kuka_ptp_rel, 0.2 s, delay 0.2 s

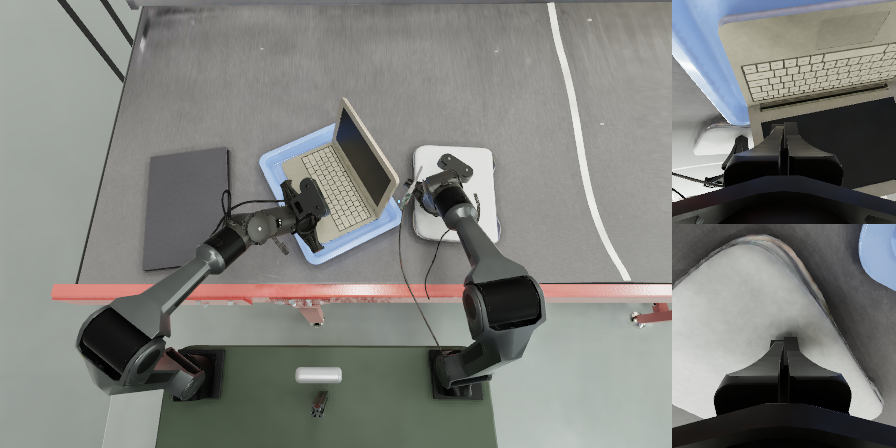R joints 10 102 -69 -14 51 56, 376 -277 43, 22 -17 -96, 63 78 1, 0. L joints -35 93 -62 -39 23 65, 336 -7 123, 42 -58 -69, 89 42 18, 0. Camera 28 -36 897, 34 0 -94, -1 -100 -1

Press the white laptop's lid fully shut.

R: PTP_REL {A1 -1.82, A2 -2.54, A3 -3.19, A4 2.22, A5 3.56, A6 -5.09}
R: GRIP(13.8)
L: PTP_REL {A1 0.61, A2 -0.18, A3 0.17, A4 -1.62, A5 -0.02, A6 1.89}
